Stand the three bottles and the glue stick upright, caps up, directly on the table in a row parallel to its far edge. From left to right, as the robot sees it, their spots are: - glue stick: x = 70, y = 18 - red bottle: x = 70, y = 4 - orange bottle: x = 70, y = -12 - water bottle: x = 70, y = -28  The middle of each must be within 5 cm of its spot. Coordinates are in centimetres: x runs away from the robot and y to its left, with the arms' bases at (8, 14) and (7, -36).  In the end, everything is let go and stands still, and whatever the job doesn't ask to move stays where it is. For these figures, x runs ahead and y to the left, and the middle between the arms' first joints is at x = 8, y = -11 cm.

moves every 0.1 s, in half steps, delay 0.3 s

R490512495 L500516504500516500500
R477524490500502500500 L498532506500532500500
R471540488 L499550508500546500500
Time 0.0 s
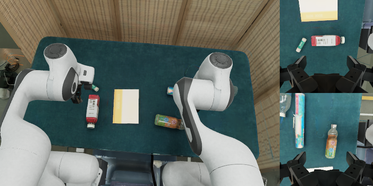C567 R560720334498600499491498400085e551636217 L435721343500600500494500400085e427636225

R465554485500504500500 L499564508500554500500
R462564483500506500500 L499572508498556502500
R464566483502508500500 L501574508498558502500
R467568485502508500500 L501572508498558502500
R469566485502506500500 L501570508500558500500
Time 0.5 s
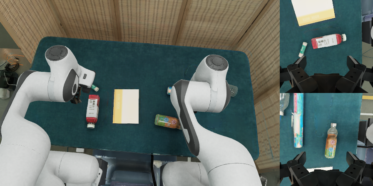C567 R557725333499600498490498400085e551636217 L435727344501600500471501404085e425635228

R471566484500506500500 L499570508500558500500
R471566484500506500500 L498570506500558500500
R471568486500506500500 L498570506500558502500
R471570488500506500500 L500570506500560502500
R471572488500508500500 L500570506500560502500
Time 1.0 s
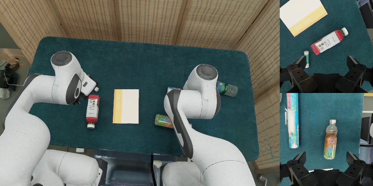C567 R554734331499600499488499401085e551636217 L435737345501600500443500418085e422633233

R473572488498508500500 L500570506500558500500
R473572488498508500500 L498570504500558500500
R473570488498506500500 L498570504498558502500
R471570488498506500500 L498570504498558502500
R471570488498506500500 L500570506500558502500
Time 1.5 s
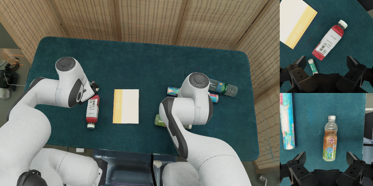C567 R550746329499600500485500401085e551635220 L435748346501600500416501446085e420631241

R477554490 L500554504500542502500
R479552490 L500552504500540502500
R479548492498506500500 L500546504500538502500
R479546492 L500544504500538500500
R481538492 L500536502500528500500
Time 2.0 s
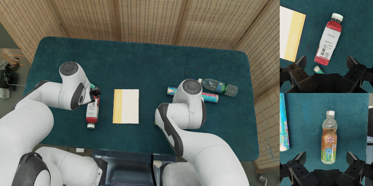C567 R547755328500600500483500401085e551632225 L435758347500600500404500473085e420629250

R483536489 L498534500500524500500
R483532491 L498532500500522502500
R483532489 L498532500500522502500
R483534489 L500532500500522502500
R483534489498504500500 L500532500500522500500
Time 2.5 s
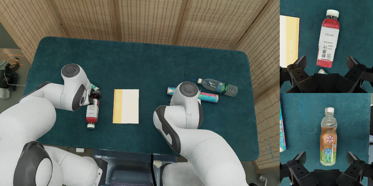C567 R545760328500600500482500402085e551631230 L435762348501600500401501489085e420628256

R483532489 L500532500500522500500
R485526491 L498526498500516500500
R487522491 L500520498500510502500
R489516493 L500516498500506502500
R489514493 L500512498
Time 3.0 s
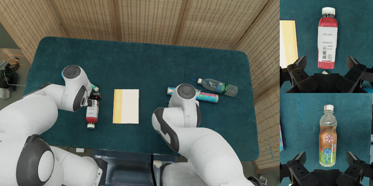C567 R544763327500600500482500402085e551630232 L435765348501600500400501500085e421628259

R489514493 L500512498
R489514493 L500510498
R491512493 L500510498
R496510494 L500508498
R498504496 L500506500
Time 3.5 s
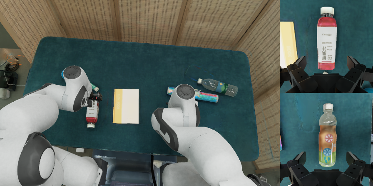C567 R543764327500600500481500402085e551630234 L435766348500600500400500502085e421628261

hold
hold
hold
hold
hold
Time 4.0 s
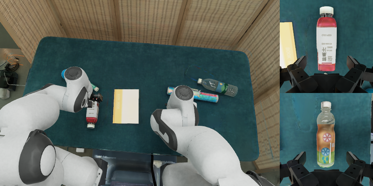C567 R542765326500600499480499402085e551629236 L435768348500600500400500503085e421628262

R508526499 L499524490504500500500
R516556499 L500550480508500499500
R524584494 L500576470512500499500
R521576492 L498568470508500499500
R526584494 L496574470508498501500
R530588498 L494576474510498501500
R532592501 L492580477512496501500
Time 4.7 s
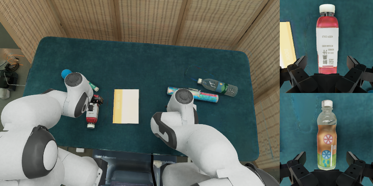C567 R543772325500600502480502402085e551629244 L435775345501600506400501505085e423628267

R530590500 L490578481512494501500
R524584500496496498500 L489574487514494501500
R518562503 L490554495510494501500
R513542507 L492540497504494502500
R509524511496500502460 L496524500500494502460
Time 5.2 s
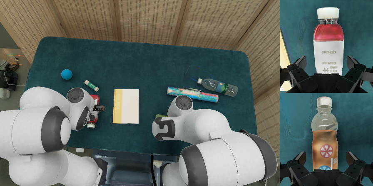C567 R546786324500600502479502402085e551629263 L435787342502599515400501506085e429630281

R511512515498500502460 L500514504500494500460
R511506515498500500460 L503506508500494500460
R511504513498498500460 L503504508500494500460
R511504511498496500460 L503504508500494500460
R511506507498498500460 L502504506500494500460
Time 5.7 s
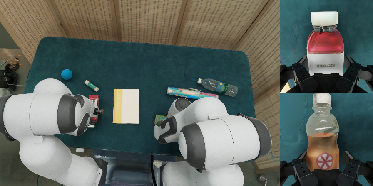C567 R546791324500600500478500402063e552630273 L434791341501599517400500506064e433633291

R510476503495498492460 L502474506492494501460
R506446502495498484460 L502444504484494499460
R506398500491500469490 L502398504468496501460
R506354500494502456490 L502354502456496500490
R504320500498502446490 L504318502452496498490e411478291
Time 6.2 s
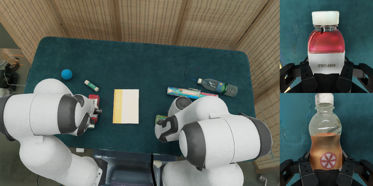C567 R548790325502600498481499402057e552630269 L434791341500599515400499505053e431632286

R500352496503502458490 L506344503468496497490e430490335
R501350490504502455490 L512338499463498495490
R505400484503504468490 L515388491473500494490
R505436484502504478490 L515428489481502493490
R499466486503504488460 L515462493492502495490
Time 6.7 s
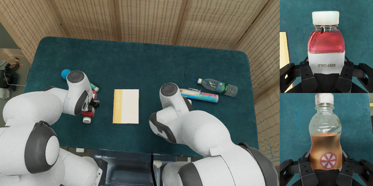C567 R548768327526596492481497402058e548628249 L432770342497599489400497503053e422628265

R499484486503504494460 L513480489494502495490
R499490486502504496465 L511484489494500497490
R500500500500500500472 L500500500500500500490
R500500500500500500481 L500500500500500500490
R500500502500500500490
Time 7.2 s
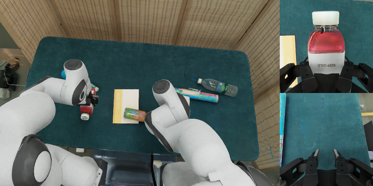C567 R549761327533594492481498402024e547629239 L433763341498599483400498503053e419628259

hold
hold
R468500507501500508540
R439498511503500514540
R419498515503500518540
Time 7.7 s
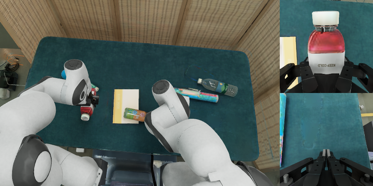C567 R549761326534594492481498402001e547629239 L433763341498598482400498503053e419628259

R401498518504502522540
R393498519504502522540
R397500518504502522540
R395502521504502522540
R393506521504500524537
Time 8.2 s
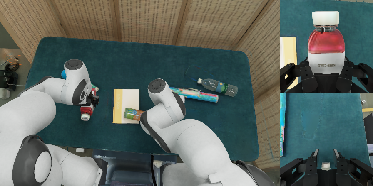C567 R538759328527596494482499402039e548629240 L433763341498598482400498503053e419628259

R397506520504500522528
R393510519504500522519
R395512519502502522510
R399514518502502522500
R423512514501502518500
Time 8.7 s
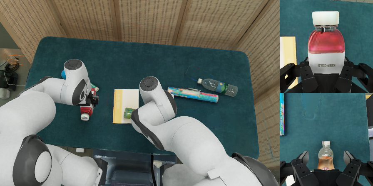C567 R521759331516599497483500401084e548628243 L433763341498598482400498503053e419628259

R433516514501502516500
R443518513501502514500
R445520513501502514500
R449520510501502512500
R455518510501502512500
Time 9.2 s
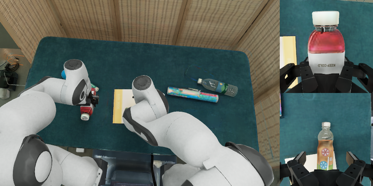C567 R509760333508600498483500401085e547628249 L433763341498598483400498503053e419628259

R459516509503504510500
R462514507503504510500
R464512507503502510500
R464510507501502510500
R468508507501502510500
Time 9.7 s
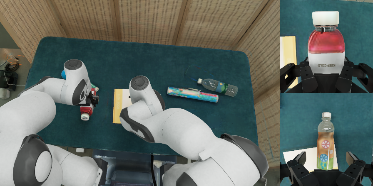C567 R503762335504600499483500401085e546628253 L433763341498598483400498503053e419628259

R474508506501502508500
R478506506500502506500
R482506503500502506500
R482504503500502506500
R484504503502502506500
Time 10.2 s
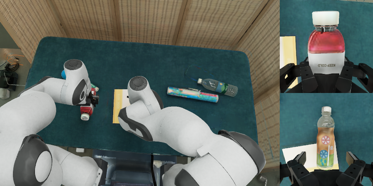C567 R501763335502600499483499401085e546628255 L433763341498598483400498503053e419628259

R486502503
R492502503
hold
hold
hold
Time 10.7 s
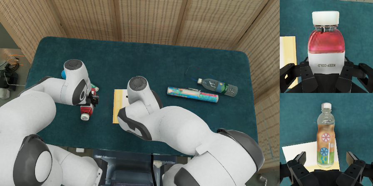C567 R499764335500600500482500402085e545628256 L433763341498598483400498503053e419628259

hold
R506530500500500504500
R512558499501502508500
R518588497501504512500
R522576494499502508500
R526582496499500508500
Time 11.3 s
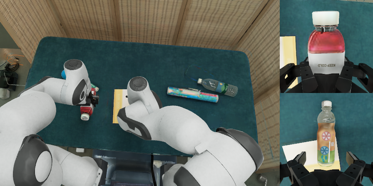C567 R498765336497600501481501402085e545629259 L433763341498598483400498503053e419628259

R524584500501500510500
R522586502503498512500
R522584498503498516500
R520576498503498518500
R516554501503498512500
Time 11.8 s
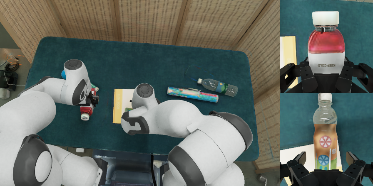C567 R499780335490599502479500402085e542631271 L433763341498598483400498503053e419628259

R512534503500496506500
R506516505500496502460
R501506508502496502460
R499500508502496502460
R500500506502498502460
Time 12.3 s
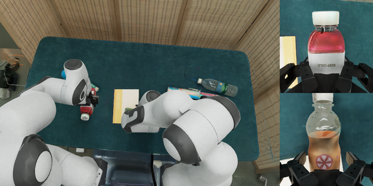C567 R502790334483599502479499402082e541635283 L433763341498598483400498503053e419628259

R502500506502498502460
R502500506500498500460
R504472506499498492460
R504442504497498484460
R504394500493500468490
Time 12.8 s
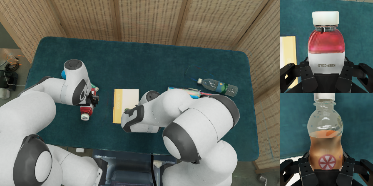C567 R501790335482598503479500402057e541634282 L433763341498598483400498503053e419628259

R502350494492502456490
R503316492494504448490
R509348493499506460490
R515348493501508458490
R519402488501508468490
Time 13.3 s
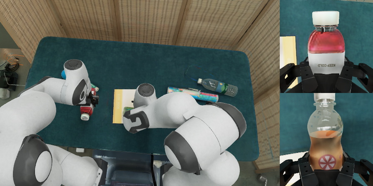C567 R501781336496600497484496401057e542632275 L433763341498598483400498503053e419628259

R519440488500506476490
R513470489501506486490
R515486489501506490490
R513490489501506490490
R513488491501504492490
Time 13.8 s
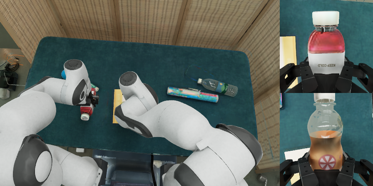C567 R501760336513599496482498402057e545628259 L433763341498598483400498503053e419628259

R509488491502504494490
R506488496
R504488498
R504492500
R504496500
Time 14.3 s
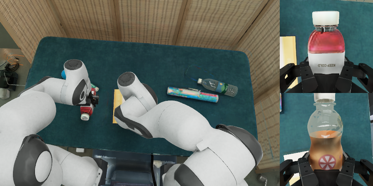C567 R502760335517598495480499402057e546628258 L433763341498598483400498503053e419628259

hold
R502504500
R502506498
R500506498
R500506498
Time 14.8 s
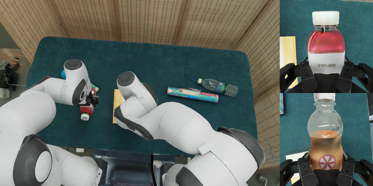C567 R502758335517598496480500402057e546628257 L433763341498598483400498503053e419628259

R500504498
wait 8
R496490524507488489490 L510496521491488493490
R496478548514476479490 L522492542483478485490
R492472571520468472490 L525488566474470480490
R487470583521468468490 L523486582466468479490
R487476589519470466490 L522490593462468481490
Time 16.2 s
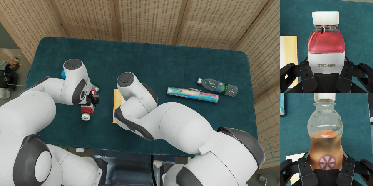C567 R504758337521598500486503401057e546628258 L435762342503598482400503498053e420628262

R490482593519470464490 L520494595462468481490
R492490597519470464490 L522498595460468481490
R492494599519472464490 L524498594460468479490
R494498601521472464490 L524500592460468479490
R494500601521472464490 L522500593462468477490
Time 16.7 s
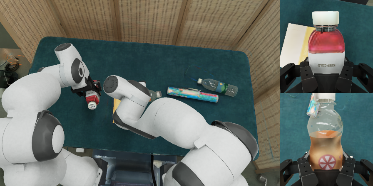C567 R503753352538590523513519403057e543629263 L442758355526591469405518473053e426630278

R494502601521472464490 L520500593462468477490
R492504601523472464490 L519500591460468475490
R490506601523470466490 L519500591460468475490
R490508599523470466490 L521500591460466475490
R490512599523470466490 L525502590458466475490
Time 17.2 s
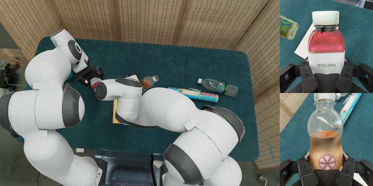C567 R503752366548577542538525411057e540631273 L448756369546580461416525452053e434636296

R492514599525470466490 L527504588458466475490
R492518601525470468490 L529506588458466473490
R492520601527470468490 L529506586458466473490
R494524599527470468490 L529508586458466471490
R492526599527470468490 L529510584458468471490
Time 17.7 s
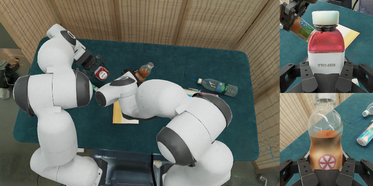C567 R503754384549556566566525429057e535637285 L454755386569561462436526427053e435648315

R492530597527470468490 L527514584460468471490
R492532597528470470490 L527518582459468469490
R492536595528470470490 L526526578459468469490
R494540595528468470490 L524532574459468467490
R493542587528470472490 L519542563459470469490
